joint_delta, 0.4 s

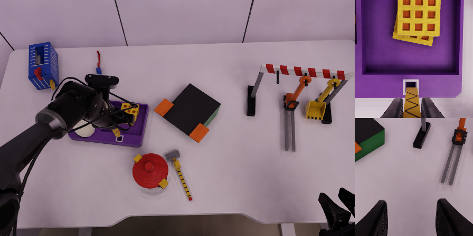R joints 6 7 -31 6 63 -2, 108 -269 267, 81 22 -55, 19 -98 -11, 33. L joints -20 96 -64 5 47 -17, 343 194 129, 25 -4 -97, -15 -99 1, 12. Camera -6 7 850, 44 2 -90, -1 -100 -3

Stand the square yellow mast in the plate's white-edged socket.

R478443516477516489501 L499500507504494494488
